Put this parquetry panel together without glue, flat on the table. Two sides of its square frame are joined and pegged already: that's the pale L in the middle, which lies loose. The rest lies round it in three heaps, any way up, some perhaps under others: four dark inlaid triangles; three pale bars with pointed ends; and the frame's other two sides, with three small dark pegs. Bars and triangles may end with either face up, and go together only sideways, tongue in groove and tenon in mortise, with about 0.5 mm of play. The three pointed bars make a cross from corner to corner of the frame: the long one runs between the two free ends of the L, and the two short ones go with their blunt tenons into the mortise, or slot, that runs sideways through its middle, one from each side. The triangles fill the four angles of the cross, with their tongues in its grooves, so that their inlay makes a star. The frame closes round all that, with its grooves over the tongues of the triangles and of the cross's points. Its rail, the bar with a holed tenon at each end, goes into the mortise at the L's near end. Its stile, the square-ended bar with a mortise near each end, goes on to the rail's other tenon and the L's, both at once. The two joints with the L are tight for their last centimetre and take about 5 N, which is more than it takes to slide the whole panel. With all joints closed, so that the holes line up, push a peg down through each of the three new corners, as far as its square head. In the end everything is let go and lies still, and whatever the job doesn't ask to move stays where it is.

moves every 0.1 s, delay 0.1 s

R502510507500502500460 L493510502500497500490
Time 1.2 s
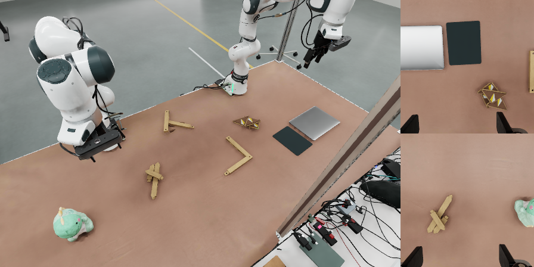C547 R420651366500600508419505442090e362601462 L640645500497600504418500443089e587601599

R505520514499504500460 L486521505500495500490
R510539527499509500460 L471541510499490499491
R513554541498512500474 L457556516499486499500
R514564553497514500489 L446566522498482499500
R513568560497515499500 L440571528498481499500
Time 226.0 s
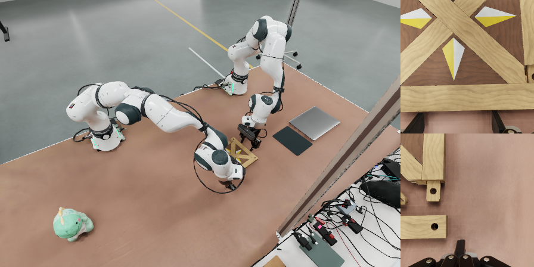C547 R539768398520597515562500422001e428661443 L574771468481597485439500579080e599625558

R504503502
R504502502
R504502502
R502502502
R501502502
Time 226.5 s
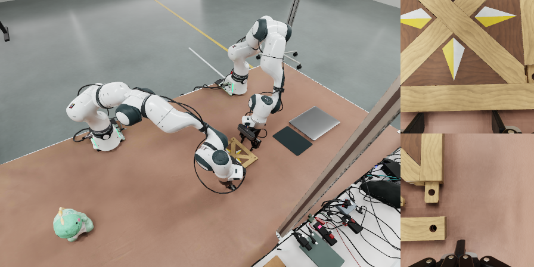C547 R540769398520597516562500421001e428662443 L574771468481597485439500579080e599625558

hold
hold
hold
R499499499
hold
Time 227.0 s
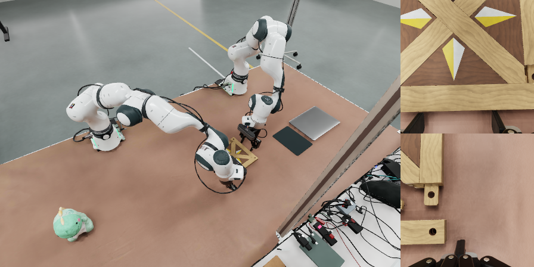C547 R540769399519597516562500421001e429663443 L574771468481597485439500579080e599625558

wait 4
R500499501
R500499502
R501499503
R501499503
R501499504
R501499505
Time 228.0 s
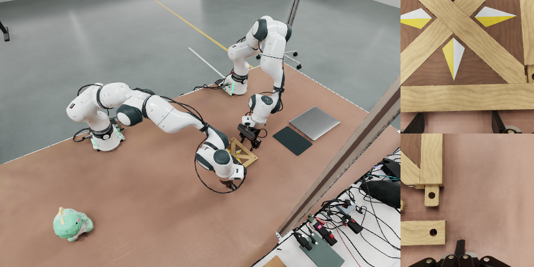C547 R540769399519597515562500421001e429663443 L574771468481597485439500579080e599625558

R502499506
R503499507
R503499508
R503499508
R503499508
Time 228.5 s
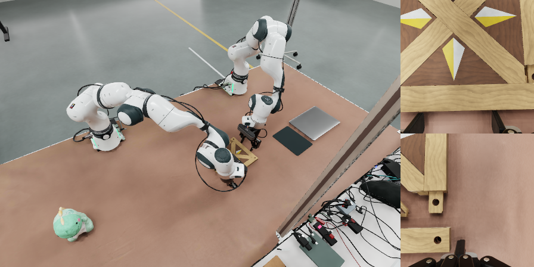C547 R542769402519597516562501421001e429663444 L574771468481597485439500579080e599625558

R504499507
R503499506
R503499505
R502499503
R502499502
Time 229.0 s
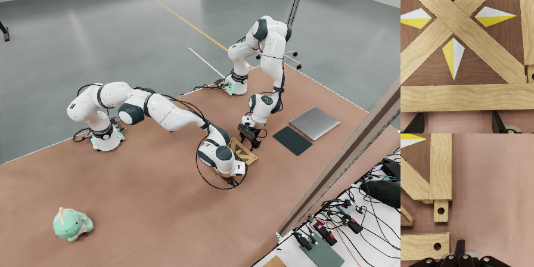C547 R543769405518597516562501421001e430663445 L574771468481597485439500579080e599625558

hold
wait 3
R500490495
R499481491
R488473499
R476468508
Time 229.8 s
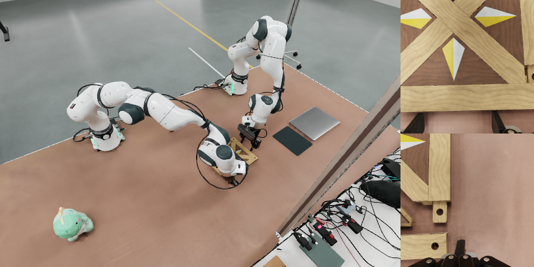C547 R543766403519597514562499421001e429660446 L574771468481597485439500579080e599625558

R464475521
R455483531
R452492537
R453496538
R457498534
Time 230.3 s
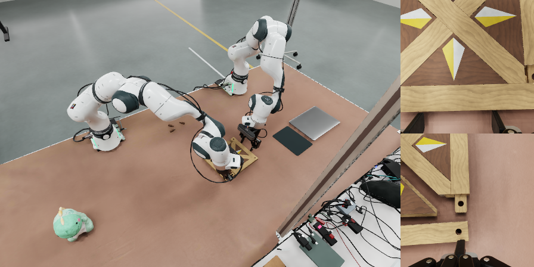C547 R534761410518597513560500420001e425646450 L574771468481597485439500579080e599625558

R464497529
R470497524502498498500
R476496520502498498500
R481496518502499498500
R484496516502499498500
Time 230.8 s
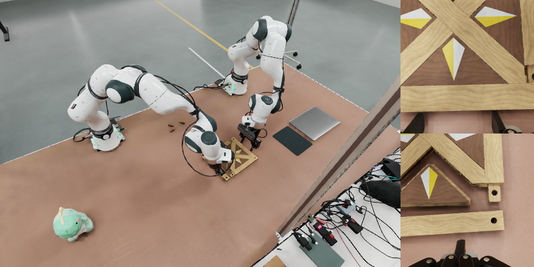C547 R524761416517598513560500420001e421637453 L574771468481597485439500579080e599625558

R486496516502499498500
R487496515503499497500
R488496515503499497500
R488496515503499497500
R490496513503498497500
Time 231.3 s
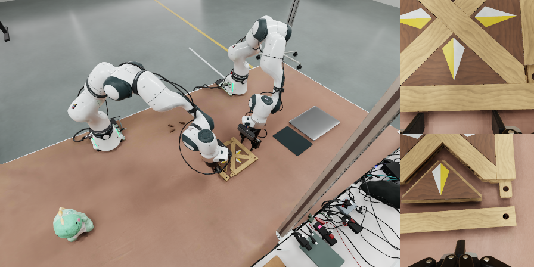C547 R521761418517598513560500420001e419634454 L574771468481597485439500579080e599625558

R493496512503498497500
R495496510503498497500
R496496509502499497500
R497496509502499497500
R496496509503499497500
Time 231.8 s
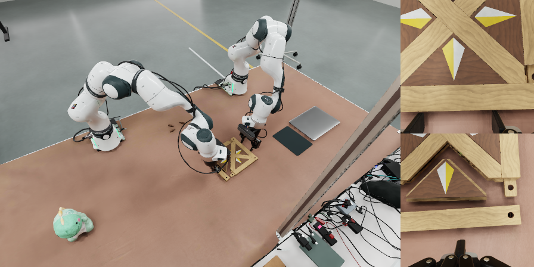C547 R521761419518598513561500420001e418633455 L574771468481597485439500579080e599625558

R496496508502499498500
R497496505
R498497502
hold
hold
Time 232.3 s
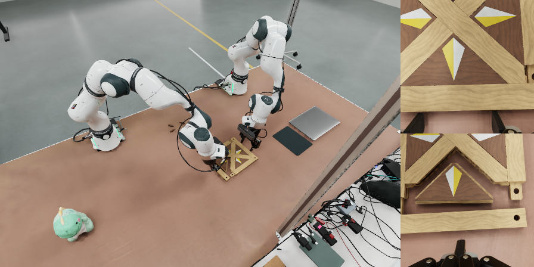C547 R519759422519597515561500421001e417631455 L574771468481597485439500579080e600625558

R501502499
R502502498
R502502498
R502502499
R502502499
R502502499
R502502499
R502502499
R502502499
R502502499
R502502499
R502501499
R502500499
R502500499
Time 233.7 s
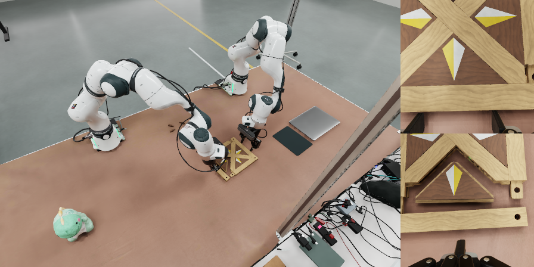C547 R519760421519597515561500421001e417631455 L574771468481597485439500579080e600625558

hold
hold
hold
hold
hold
R499499501500500500540 L499500500
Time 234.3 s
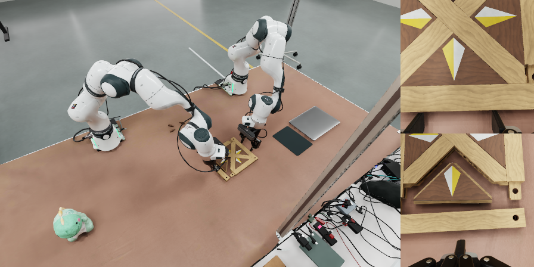C547 R520760421519597515561500421001e417631455 L574771468481597485439500579080e600625558

R499499501500500500540 L498501500
R499499501500500500540 L497501500
R499500501500500500540 L496500500
R500509500500500500540 L494500500500501500500
R501516499500500500540 L493500499
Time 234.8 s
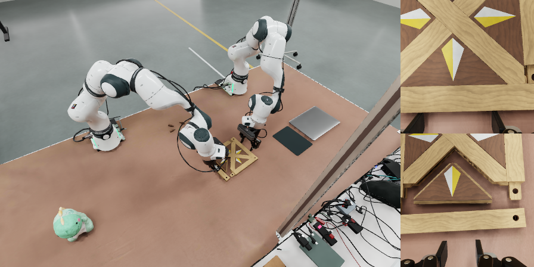C547 R520760421519597515561500421050e417632455 L573771468481597485439500579080e600625558

R501519499500500500530 L493500500
R503520498500500500518 L493500500
R504518498500500500506 L493500500
R505515499 L492500500
R505512499 L492500500
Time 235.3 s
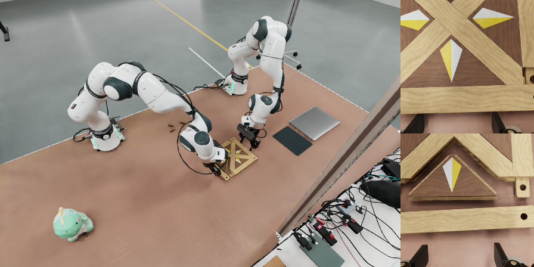C547 R519767421518597515562501421080e419634454 L573771468480597485439500580080e599625558

R504508499 L493500500
R503507499 L493500500
R502507499 L493500500
R502509499 L493500500
R502508500 L494500500
